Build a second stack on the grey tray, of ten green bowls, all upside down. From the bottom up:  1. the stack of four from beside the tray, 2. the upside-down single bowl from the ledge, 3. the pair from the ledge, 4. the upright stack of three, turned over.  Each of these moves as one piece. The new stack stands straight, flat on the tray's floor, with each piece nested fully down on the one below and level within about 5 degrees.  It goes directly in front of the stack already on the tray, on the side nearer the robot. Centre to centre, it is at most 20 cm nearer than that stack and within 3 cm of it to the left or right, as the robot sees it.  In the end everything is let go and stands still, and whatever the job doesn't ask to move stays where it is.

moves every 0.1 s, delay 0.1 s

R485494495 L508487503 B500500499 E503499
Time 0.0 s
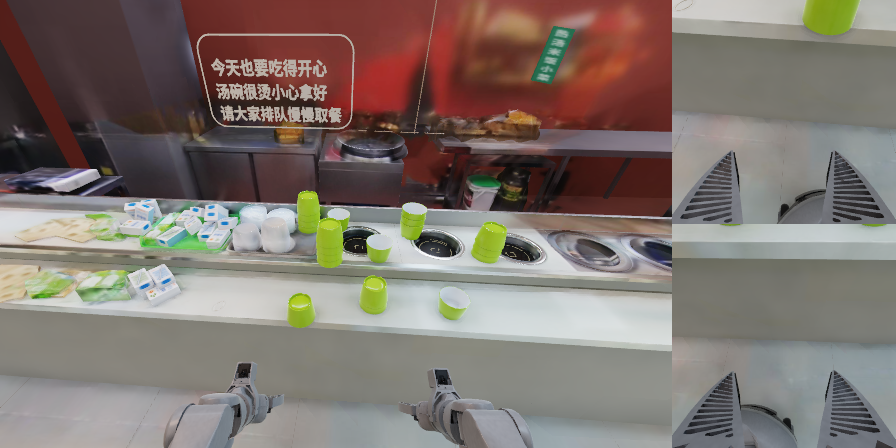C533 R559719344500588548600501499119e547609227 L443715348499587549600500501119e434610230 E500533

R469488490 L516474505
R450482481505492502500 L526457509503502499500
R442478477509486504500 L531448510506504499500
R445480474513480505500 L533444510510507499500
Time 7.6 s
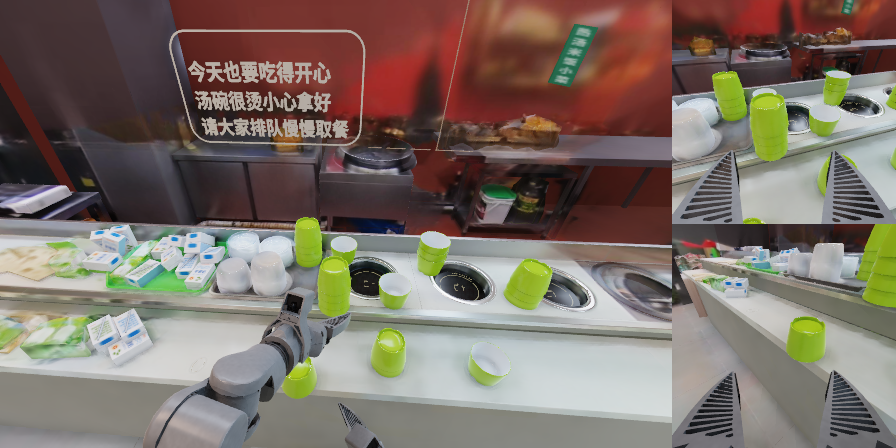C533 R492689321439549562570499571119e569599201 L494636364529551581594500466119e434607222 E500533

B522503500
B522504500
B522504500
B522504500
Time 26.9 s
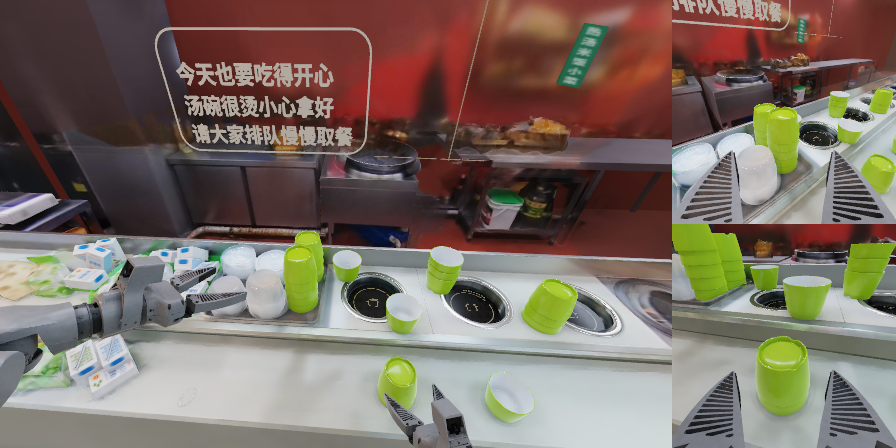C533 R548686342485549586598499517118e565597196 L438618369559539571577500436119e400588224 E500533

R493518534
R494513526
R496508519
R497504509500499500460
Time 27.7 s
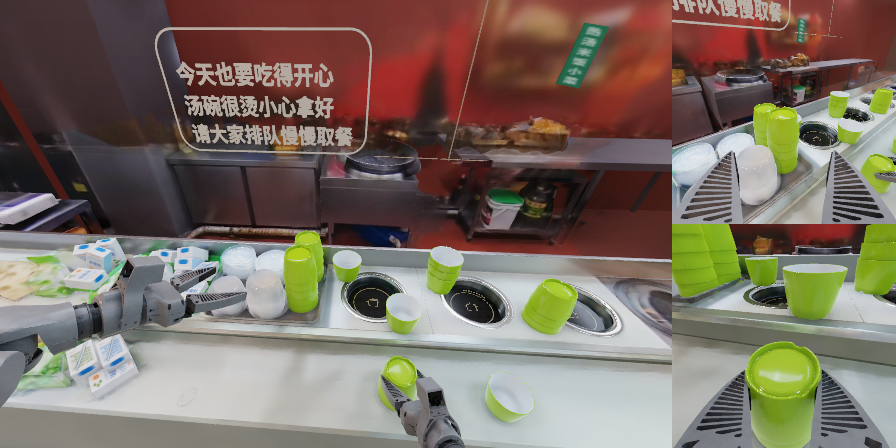C533 R546692353485549586598499518090e562603207 L438618369559539571577500436119e400588224 E500533

R500500500500500500485
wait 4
R498484499
R497469499
R490452499500499499490
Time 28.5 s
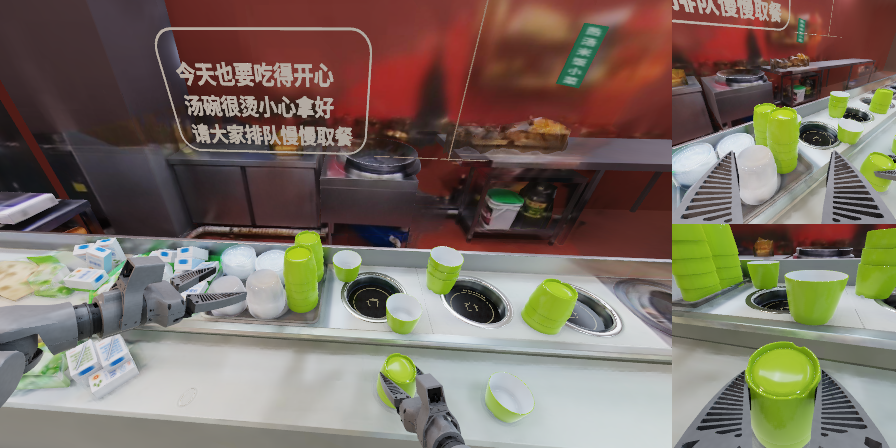C533 R545686354484548586598500518090e563602205 L438618369559539571577500436119e400588224 E500533

R485443499499498499490
R477439504500495499490
R474440507500494499490
R471441514500492499490
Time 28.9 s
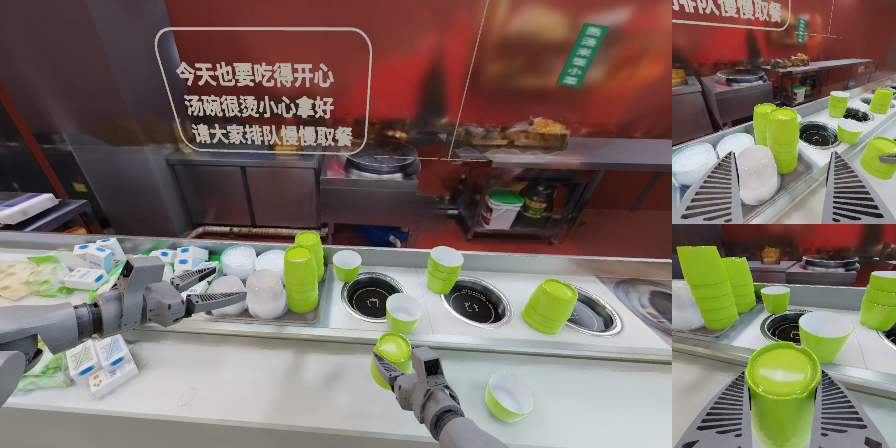C533 R536662356480549585597500523090e564601203 L438618369559539571577500436119e400588224 E500533

R470440520501491500490
R470441526501491499490
R468442529501491500490
R467441532501492500490
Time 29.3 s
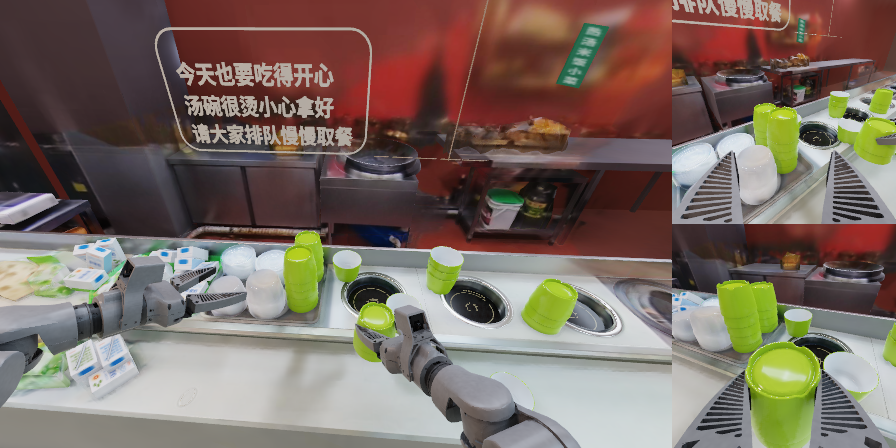C533 R523640364469550581593500536090e564606217 L438618369559539571577500436119e400588224 E500533

R466441534501492500490
R465441536502491500490
R465442538502491500490
R463446539502491501490
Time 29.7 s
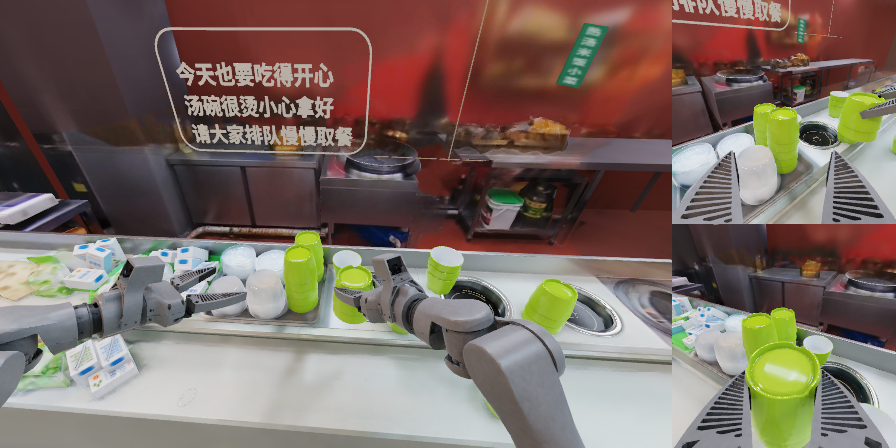C533 R509620377460550576588500547090e562609244 L438618369559539571577500436119e400588224 E500533

R462447541502492501490
R463453543501492499490
R463454549500492497490e523460598
R457459558500492497490e511454592
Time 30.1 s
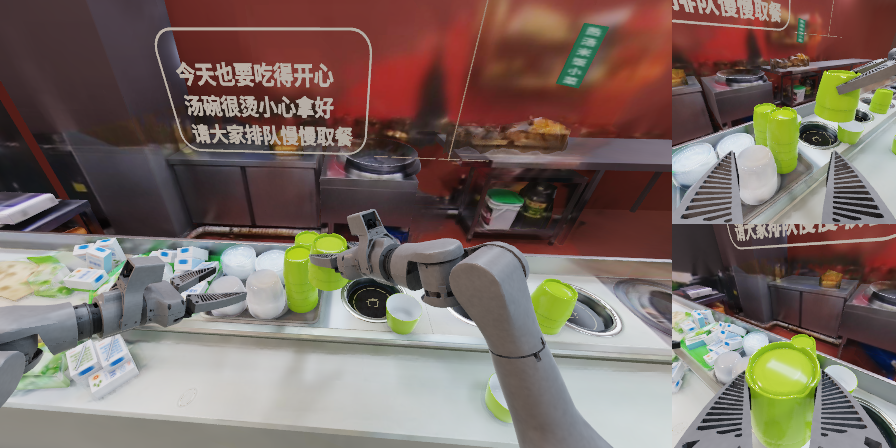C533 R492606389449549571582502557089e563603272 L438618369559539571577500436119e400588224 E500533

R456464564502494498490e501453576
R466485555503497500490
R470508541
R484518528
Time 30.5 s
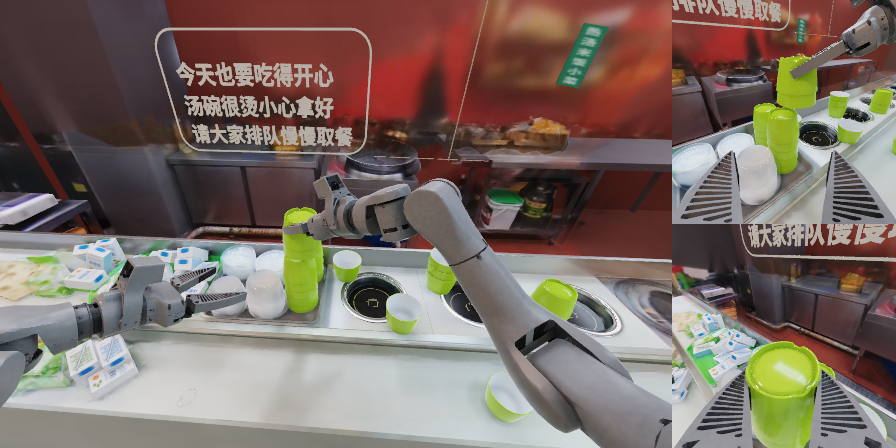C533 R474604410445550567578500563089e564591293 L438618369559539571577500436119e400588224 E500533

R491516515
R497509507
R500502504
R500498502
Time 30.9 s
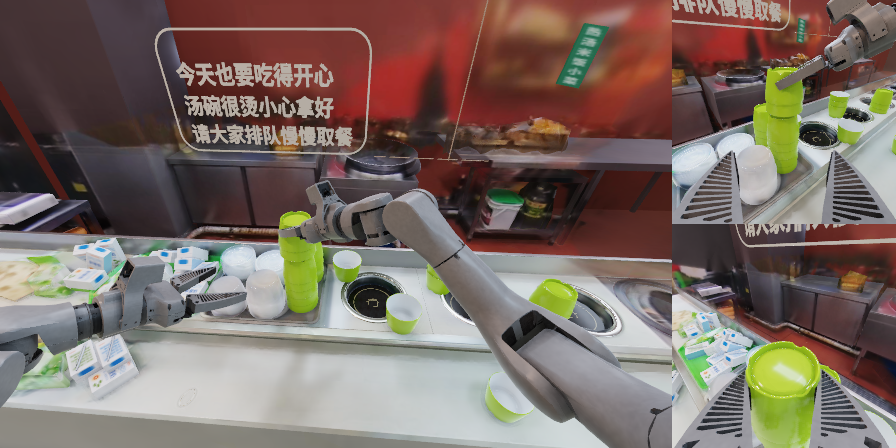C533 R473607412445549567578501563089e563590294 L438618369559539571577500436119e400588224 E500533

R500498502
R501498502
R501499502
hold
hold
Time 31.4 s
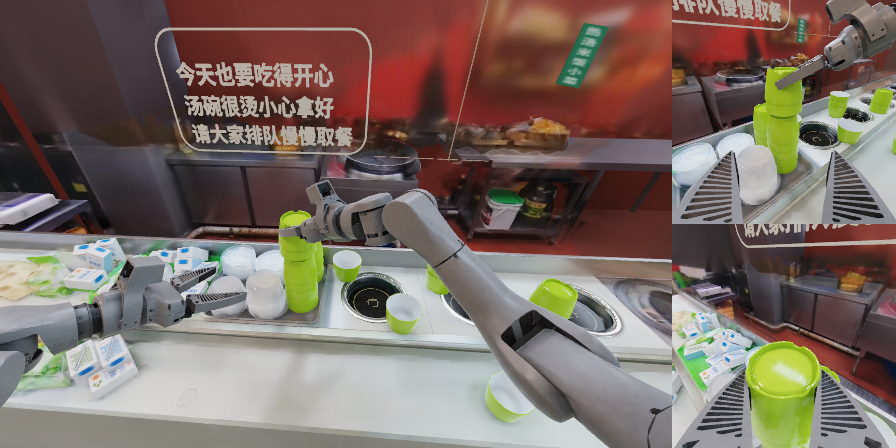C533 R473607413445549568578500563089e563590294 L438618369559539571577500436119e400588224 E500533

hold
R500507501
R499514503
R501519502
R501521500
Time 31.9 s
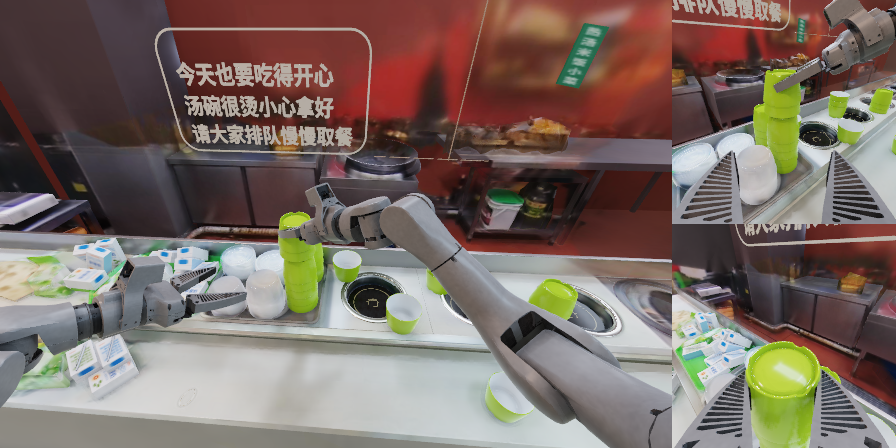C533 R472611414445548568578500563089e564591293 L438618369559539571577500436119e400588224 E500533

R501522499
R501523499
R502520499
R502518499
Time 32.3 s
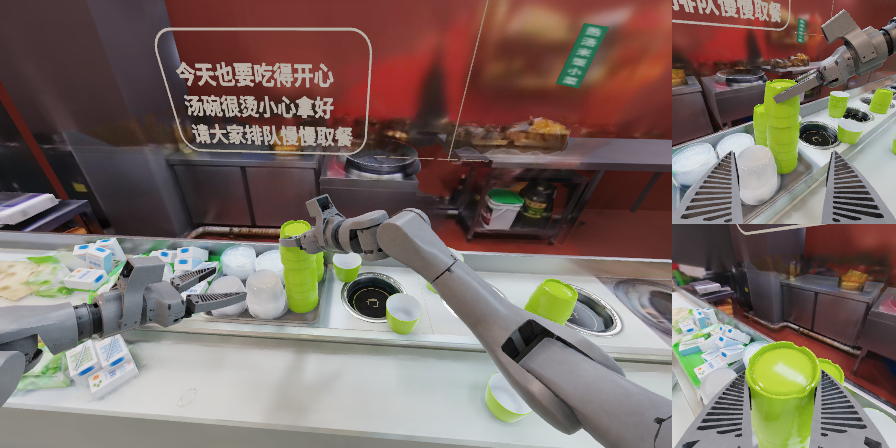C533 R472618414445549568578500563089e564593291 L438618369559539571577500436119e400588224 E500533

R501515499
R501514498
R501509499500500500531
R501506499500500500531
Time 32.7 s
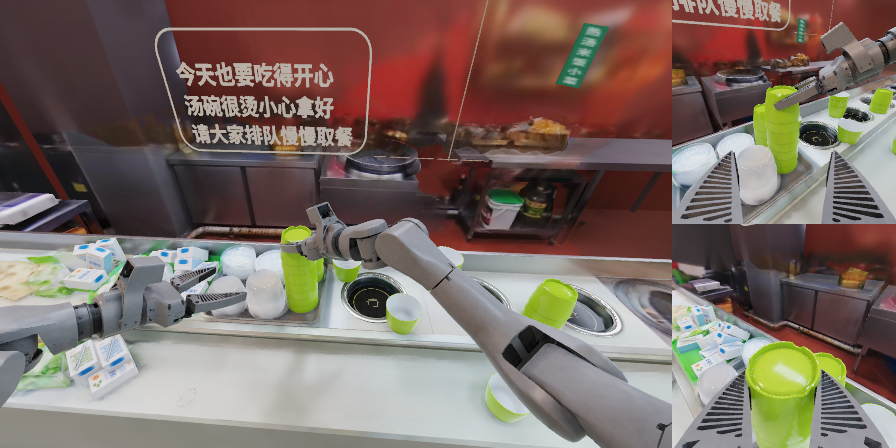C533 R472621414445548568578500563106e565593290 L438618369559539571577500436119e400588224 E500533

R501504498500500499521
R501505498
R502505498
R502505498
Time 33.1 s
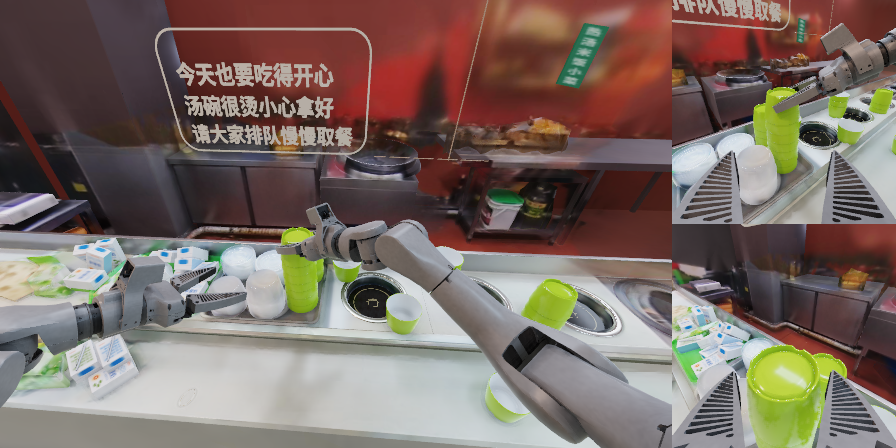C533 R472621414445548568578499563117e565594290 L438618369559539571577500436119e400588224 E500533

R502505498
R501503499
hold
hold
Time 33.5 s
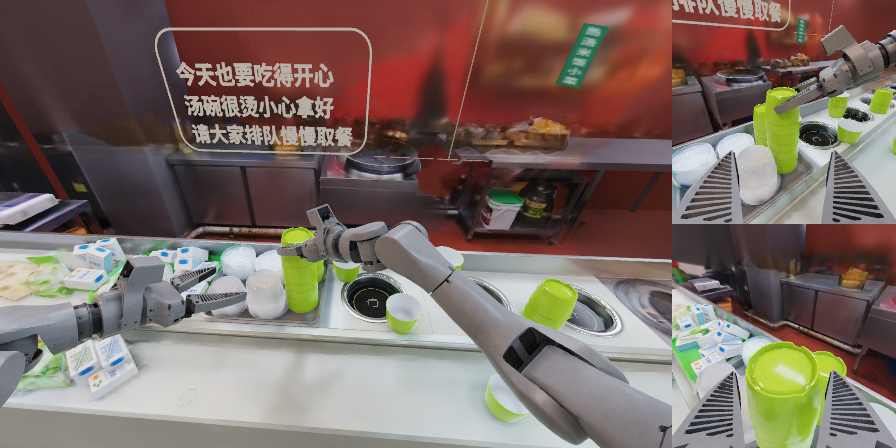C533 R472622413445549568578499563117e567594289 L438618369559539571577500436119e400588224 E500533

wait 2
R510494489
R519487478
R536490468499501501500
R547498461499502501500
R558511464501506500500
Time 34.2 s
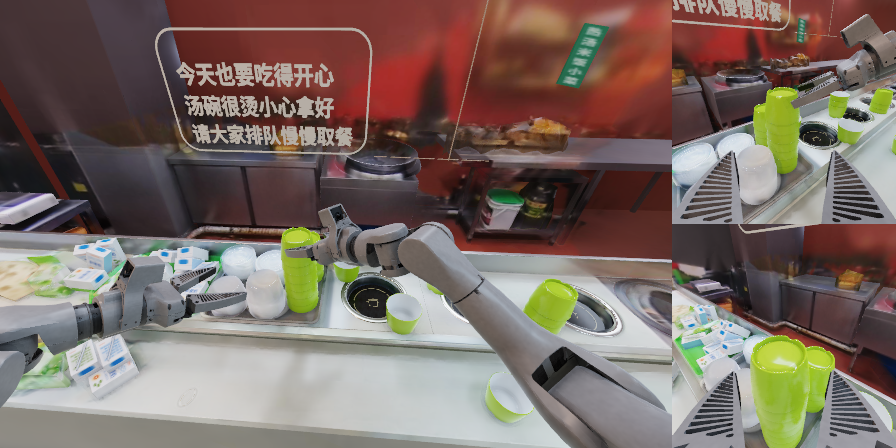C533 R489618401448548571580498560117e577599277 L438618369559539571577500436119e400588224 E500533

R562520468501509500500
R564524475502512501500
R565525480502515502500
R567525484503516502500e511509437
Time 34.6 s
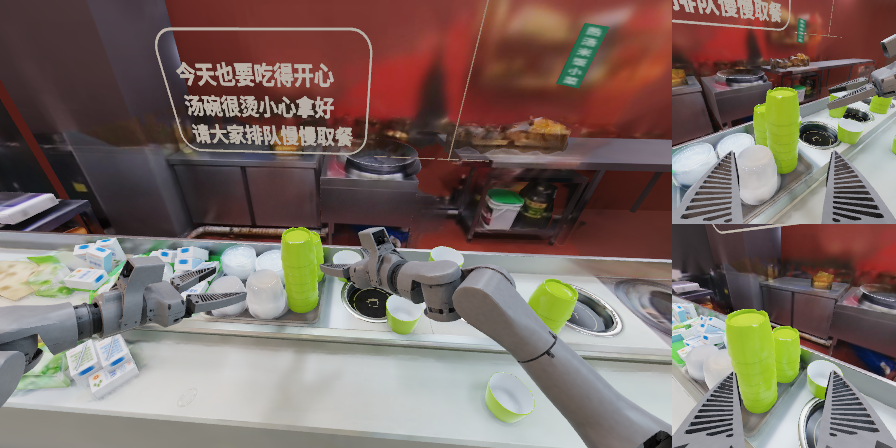C533 R516625394462544582590497544117e588604256 L438618369559539571577500436119e400588224 E500533

R567525486503516501500e506506440
R564528487502516502500
R566526491503516502500
R567527495504516501500
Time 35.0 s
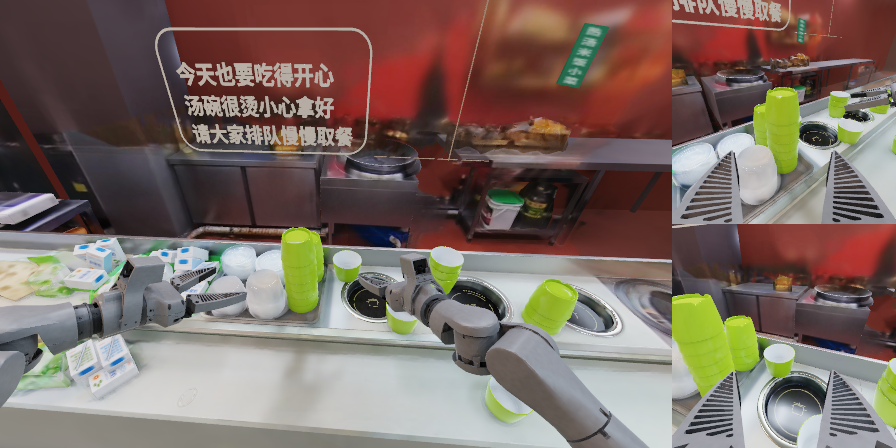C533 R540633391478539589597497525117e590605239 L438618369559539571577500436119e400588224 E500533

R568527497504517501500
R567528500503517502500
R567528503503517502500
R565531510504516501500
